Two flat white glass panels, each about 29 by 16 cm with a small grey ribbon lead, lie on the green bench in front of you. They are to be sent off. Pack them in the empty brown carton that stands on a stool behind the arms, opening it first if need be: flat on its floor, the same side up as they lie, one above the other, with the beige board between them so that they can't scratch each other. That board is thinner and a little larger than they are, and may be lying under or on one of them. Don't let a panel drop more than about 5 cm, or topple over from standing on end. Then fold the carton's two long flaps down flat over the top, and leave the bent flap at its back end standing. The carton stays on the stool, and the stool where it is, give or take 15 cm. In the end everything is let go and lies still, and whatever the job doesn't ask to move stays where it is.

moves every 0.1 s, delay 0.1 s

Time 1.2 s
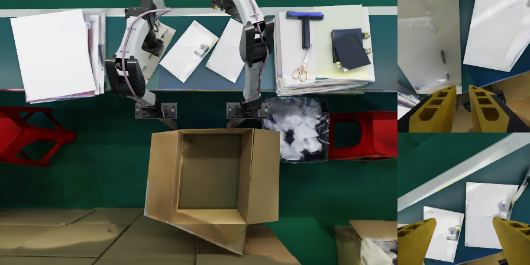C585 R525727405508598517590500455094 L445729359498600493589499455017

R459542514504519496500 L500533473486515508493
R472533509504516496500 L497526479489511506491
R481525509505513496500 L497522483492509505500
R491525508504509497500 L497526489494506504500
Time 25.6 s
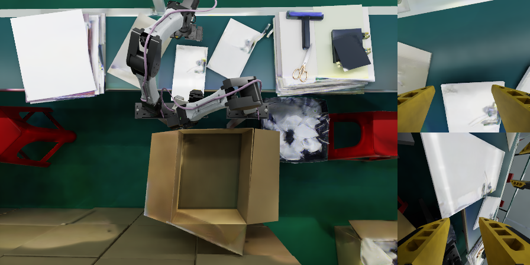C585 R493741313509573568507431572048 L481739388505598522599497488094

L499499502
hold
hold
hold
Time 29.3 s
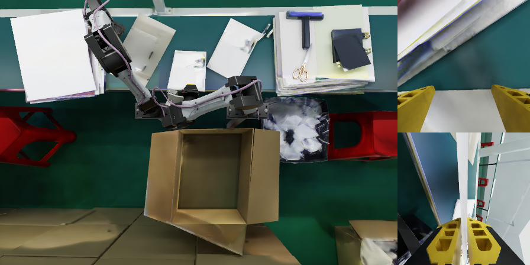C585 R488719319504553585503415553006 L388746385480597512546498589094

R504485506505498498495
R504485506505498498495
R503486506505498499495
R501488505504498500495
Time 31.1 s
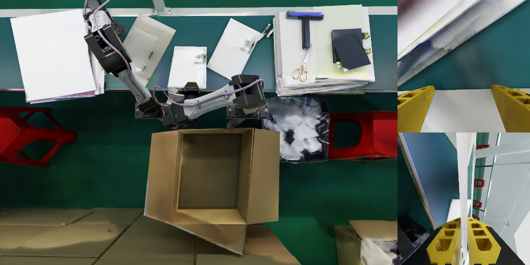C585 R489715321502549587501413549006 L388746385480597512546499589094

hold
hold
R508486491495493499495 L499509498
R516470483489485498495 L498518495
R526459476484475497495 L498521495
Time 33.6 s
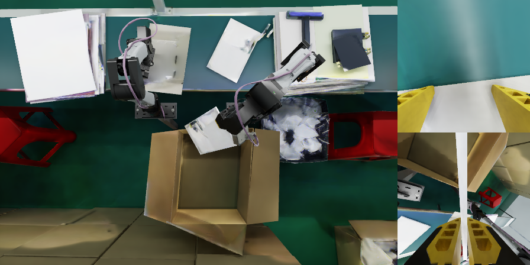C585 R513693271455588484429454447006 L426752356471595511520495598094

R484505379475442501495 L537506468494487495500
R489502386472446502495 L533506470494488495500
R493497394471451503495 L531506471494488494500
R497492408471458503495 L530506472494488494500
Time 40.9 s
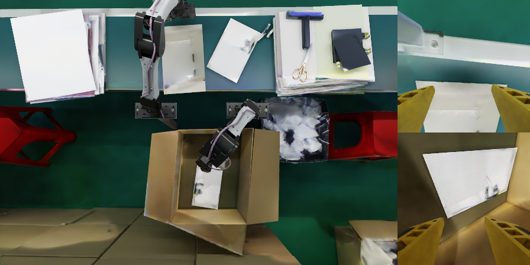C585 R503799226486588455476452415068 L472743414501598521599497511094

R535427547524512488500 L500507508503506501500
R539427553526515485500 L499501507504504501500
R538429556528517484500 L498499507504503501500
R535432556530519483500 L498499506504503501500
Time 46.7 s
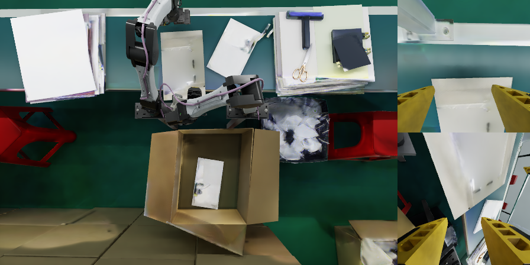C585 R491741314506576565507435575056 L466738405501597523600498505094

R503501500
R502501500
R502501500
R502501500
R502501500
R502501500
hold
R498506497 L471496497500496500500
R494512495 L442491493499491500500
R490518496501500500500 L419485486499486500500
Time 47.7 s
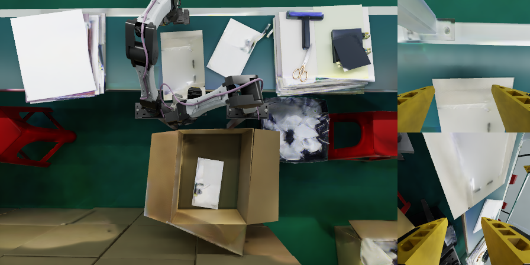C585 R491742314508575565506434575056 L463739404501598522600498507094

R485521496502500502500 L412475481501485500500
R482522500504499504500 L420469473502487500500
R481522503506499505500 L427471467502489500500
R484519512509499505500 L431476458500488500500
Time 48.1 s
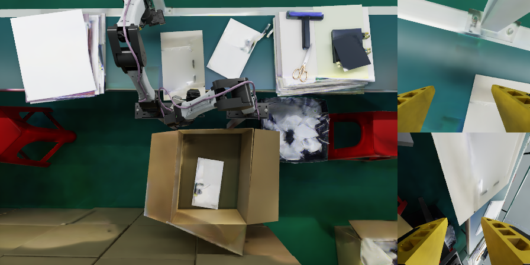C585 R490749315512573567504432573056 L433735399496598520596499527094

R488515521512499504500 L433480452499488499500
R492512526513499504500 L438481446499487499500
R497511530514499503500 L442481442500487499500
R499498521514498501488 L454483443500489499500
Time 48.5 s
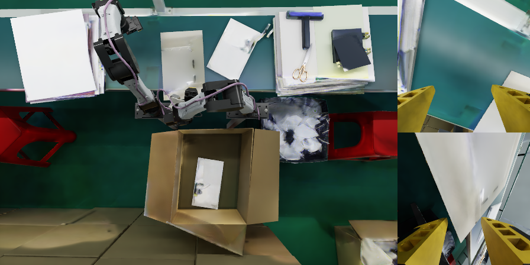C585 R488755320511566574505425566056 L408730384493598517589499546094

R498484512515497500488 L463484446500490499500
R497473505515496500483 L477488457500494499500
R498466503516497499488 L485491465501496499500
R499464501517497498483 L496493480
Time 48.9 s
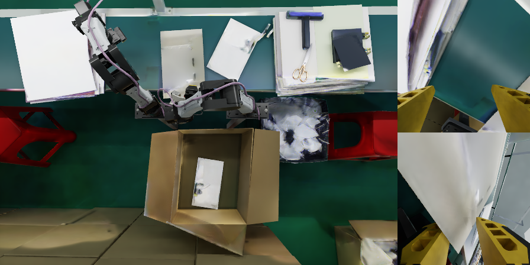C585 R488752325511556582504417556036 L394727368491598515581499558094

R501462501517498497488 L502494490
R503462502517498496483 L505494497
R505463502517498495488 L505494497
R505462502518497495483 L504494497
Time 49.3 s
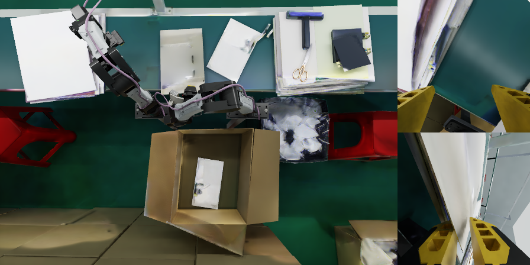C585 R487742325511544589503410544014 L393726364491598515581498559094

R504462501518497495488 L503494498
R503474499512498497494 L502496499
R503489496504500500500
R511483496498499500500
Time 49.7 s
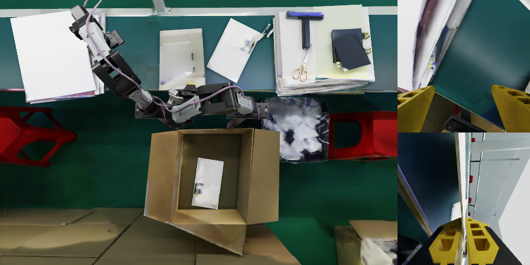C585 R487732327510528595499404528003 L394725364491598517581497558094

R517472496494498501500
R523460497491498501500
R525454497489497502498
R526455498489496500498
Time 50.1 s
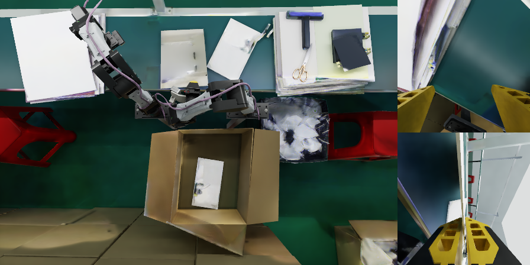C585 R491724327508533594503406533003 L394725364491598517581497558094

R528459498490496498498
R522474498493497496498
R515488498495498494498
R508498498497498494498
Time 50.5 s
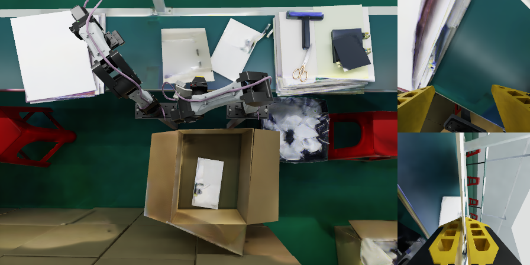C585 R497712327504541591506409541003 L394725364491598517581497558094

R505500498498498496498
R504500498499499498498
R504499498
R504499498
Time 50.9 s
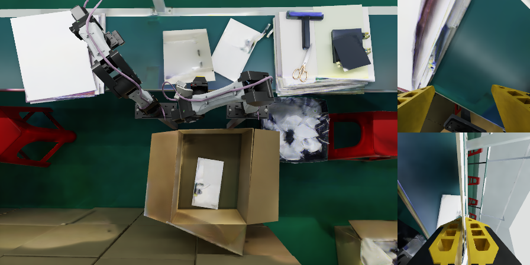C585 R497712327505542591502409542003 L394725364491598517581497558094

R503499498
R502499499
R501499499
hold
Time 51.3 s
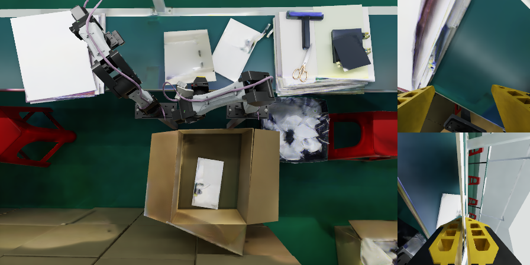C585 R498712327505543590501410543003 L394725364491598517581497558094

hold
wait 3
R509484498494492497498
R518468495489485495498
R527458493486477494498
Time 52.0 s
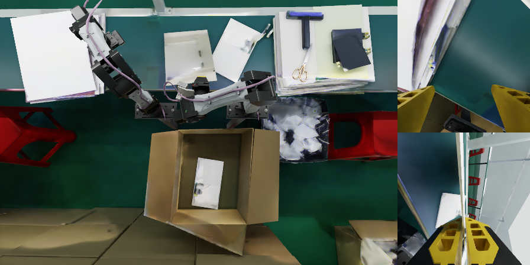C585 R500710326503545589499411545003 L394725364491598517581497558094

R532457492486471492498
R534464492487465487498
R535470491488460485498
R534474489492456486498
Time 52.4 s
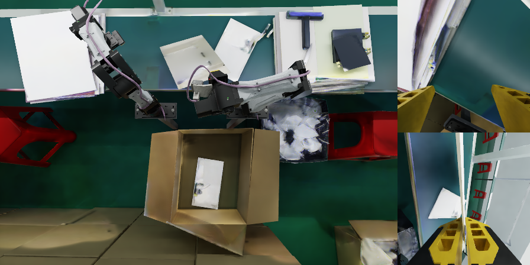C585 R512695325479558579485419556003 L394725364491598517581497558094

R532476486494453489498
R527483482498452490498
R523487478500451491498
R515492474502450492498
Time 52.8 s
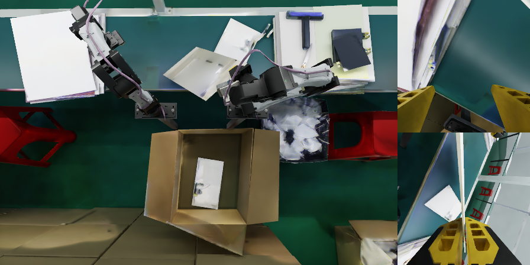C585 R526688322453565559457424549003 L394725364491598517581497558094

R508495480502465495498
R506497487503480496498
R507496482504477497498
R503492470502467501498
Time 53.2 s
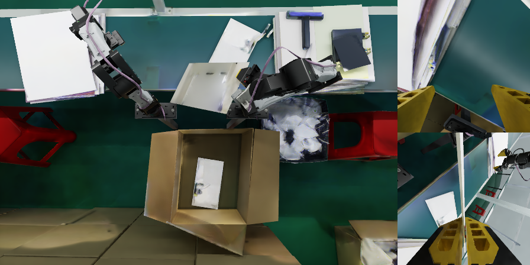C585 R532689318441568543438427530003 L394725364491598517581497558094

R496488456500454506498
R482484445499445507498
R477480441497447507498
R469476437495449506498
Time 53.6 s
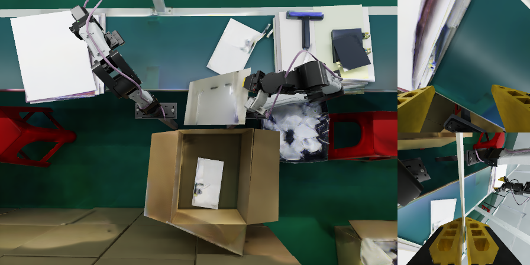C585 R536691309433571521428431506003 L394725364491598517581497558094

R463473433494450505498
R454473428493448503498
R460475442494462505498
R458474438494462506498
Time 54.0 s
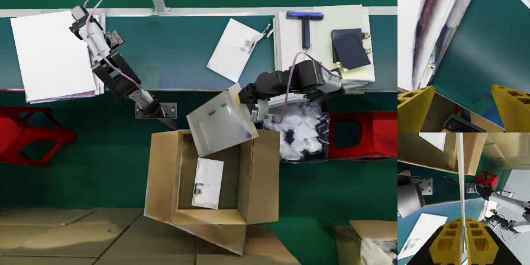C585 R530690293437577488427436475003 L394725364491598517581497558094

R458474429495462507498
R452476422495464505498
R446480417495469506498
R449481410494466507498
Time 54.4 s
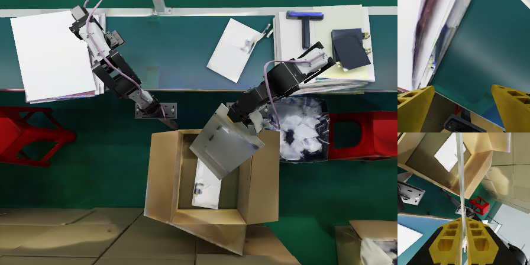C585 R521689274453581466440442446003 L394725364491598517581497558094

R459480405492464510498
R463478406490465512498
R470480416489470513498
R475482424489474512498
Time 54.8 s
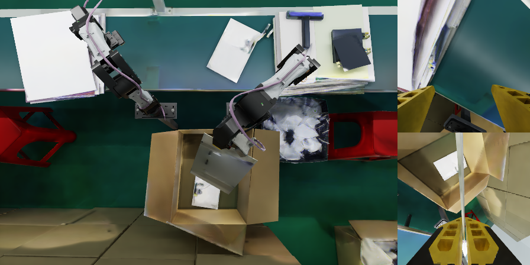C585 R511692250468584457459446426003 L394725364491598517581497558094

R482480438489479512498
R485479447489483510498
R488480461489488508498
R490480471489492507498
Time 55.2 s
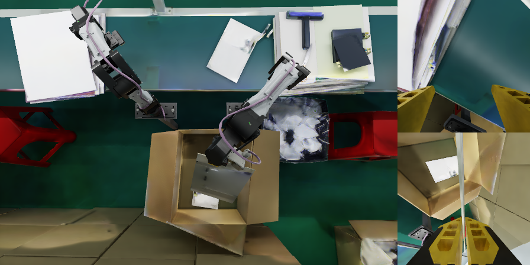C585 R508693236473583451475444421003 L394725364491598517581497558094

R492481478490494506498
R493481480490495505498
R493482481490495505498
R493482481490495505498
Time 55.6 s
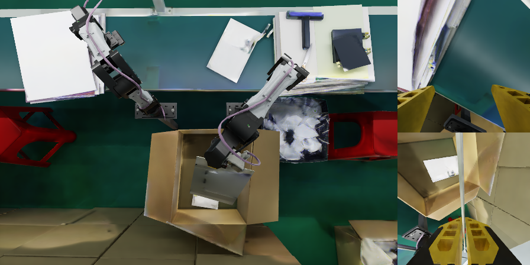C585 R507692234473582449478443421003 L394725364491598517581497558094

R493484483491496504498
R493487487494498503498
R495493492496499502498
R497498496
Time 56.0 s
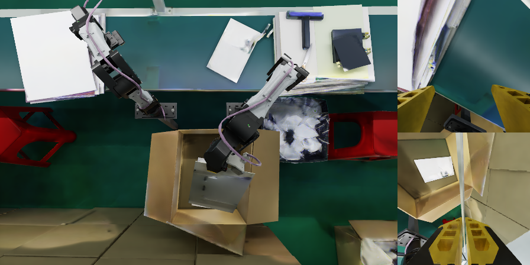C585 R506688230473577442483437424003 L394725364491598517581497558094

hold
R499502501
R500503502
R500503502
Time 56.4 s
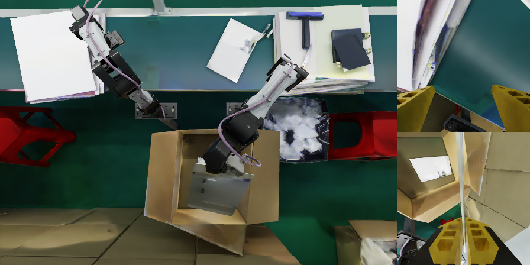C585 R505687229472575441484435425003 L394725364491598517581497558094

R501503502
R500503502
R501503502
R501503502
R501503502
R500502502
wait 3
R497522498
R493544495499499500498
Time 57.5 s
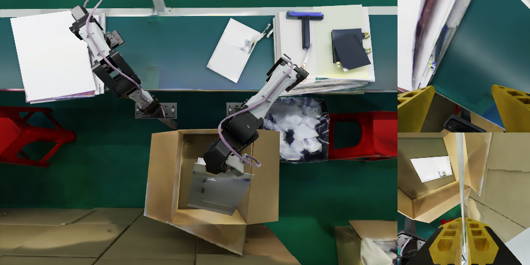C585 R505688229472576441484436425003 L394725364491598517581497558094

R490560492498498501498
R485557488494497503498
R483550484490497507498
R483548482487497508498
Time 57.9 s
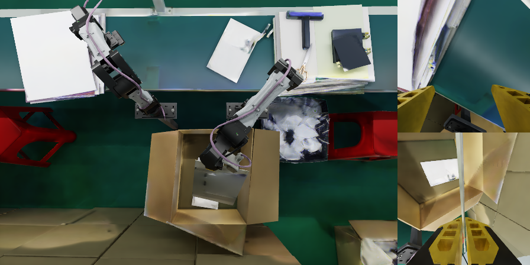C585 R505713231477581445481441421003 L394725364491598517581497558094

R485553483486497508498
R486556484486498508498
R486558484486498508498
R486557483485498509498
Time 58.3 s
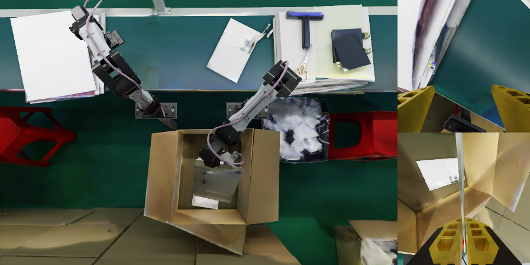C585 R505737231478578442482438424003 L394725364491598517581497558094

R484554482484499509498
R483552481483499510498
R482534480483499511498
R484523484486500510498
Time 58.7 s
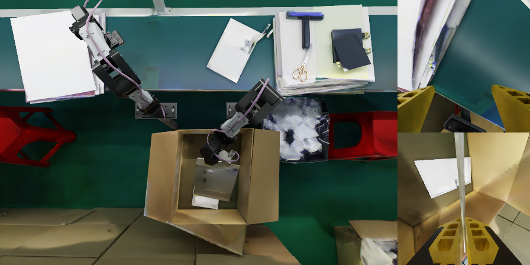C585 R505762230477573436483432428003 L394725364491598517581497558094

R490518491490501507498
R493519495493501504498
R495513498496501502498
R496508500
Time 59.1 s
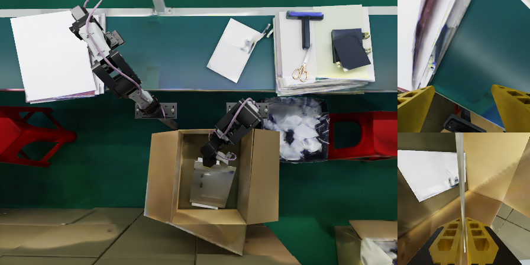C585 R503769226474565428488424436003 L394725364491598517581497558094

R499515508504504500527
R501525514508506499527
R502536519512507498535
R501539520513508498519
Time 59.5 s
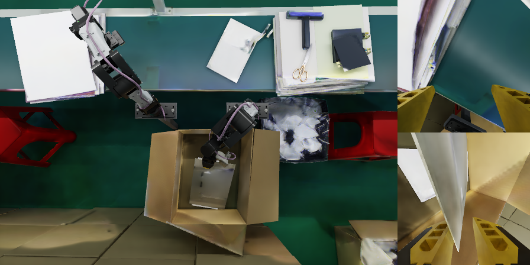C585 R503773228473567431486426434032 L394725364491598517581497558094

R499540518512507499515
R497539515512506499506
R495539513511506500508
R494538511510505501506
